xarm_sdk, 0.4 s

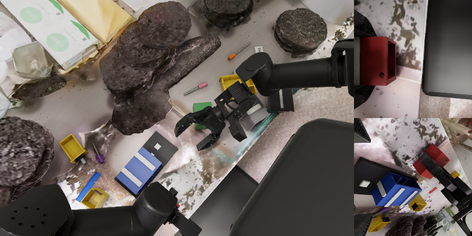R 299 -81 87, 15 86 -50, 66 29 69, 108. L 209 98 18, 0 0 -100, -8 100 0, 71. Camera 178 68 946, 22 -23 -95, -72 -69 0
right.set_servo_cartesian([298.6, -80.7, 87.1, 125.5, -31.5, 149.6])
right.set_gripper_position(850)
left.set_servo_cartesian([208.5, 97.6, 18.0, -179.8, -0.1, -175.2])
left.set_gripper_position(556)

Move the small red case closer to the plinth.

right.set_servo_cartesian([298.6, -80.7, 87.2, 125.6, -31.4, 149.6])
right.set_gripper_position(849)
left.set_servo_cartesian([206.7, 97.1, 12.0, -179.7, -0.3, -175.3])
left.set_gripper_position(274)
